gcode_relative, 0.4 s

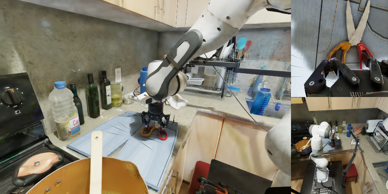R 466 -183 24, 0 1 -100, -97 -26 0, 62. Camera 201 372 432, 47 -81 -34, -86 -51 1

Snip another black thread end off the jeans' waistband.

G91 G1 X0.1 Y-19.2 Z0.1 A0.0 B0.0 C0.0 S62.3
